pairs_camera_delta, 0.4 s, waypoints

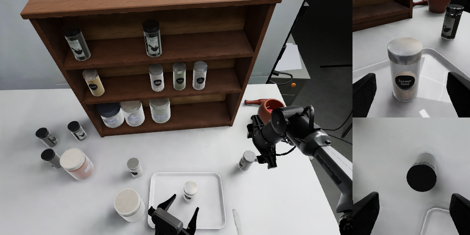R 258 98 687, -1 43 90, 15 89 -42, 74. L 25 273 653, 51 -51 70, 86 39 -34, 74. Camera 778, -2 -58 -81

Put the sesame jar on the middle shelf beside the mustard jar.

R: rotation rx=+0.0 ry=+0.0 rz=+0.1 grip=+1 | L: position x=-6 y=+4 z=+10 rotation rx=+1.0 ry=-1.5 rz=+0.8 grip=+1
